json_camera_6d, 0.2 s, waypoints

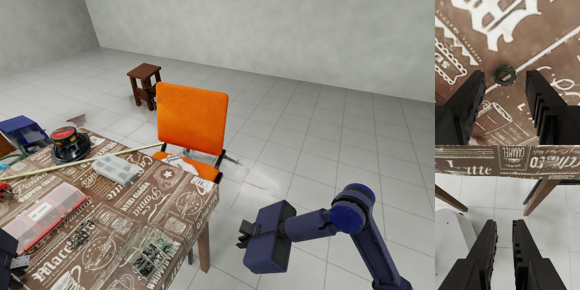R 65 255 543, -53 48 70, 40 -59 70, 10. L -530 357 550, 0 76 65, 44 58 -68, 27. Base. Camera 657, 1 -76 -65
{"right": {"position": [0.065, 0.255, 0.543], "rotation": [-0.747, -0.654, -0.118, 0.403, -0.587, 0.702], "gripper": 0.010}, "left": {"position": [-0.530, 0.357, 0.550], "rotation": [0.896, -0.289, 0.337, 0.443, 0.584, -0.680], "gripper": 0.027}, "base": [0.000, 0.000, 0.000]}

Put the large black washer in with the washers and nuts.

{"right": {"position": [0.065, 0.255, 0.543], "rotation": [-0.745, -0.656, -0.119, 0.404, -0.586, 0.702], "gripper": 0.009}, "left": {"position": [-0.532, 0.364, 0.555], "rotation": [0.896, -0.276, 0.347, 0.443, 0.579, -0.685], "gripper": 0.027}, "base": [0.000, 0.000, 0.000]}
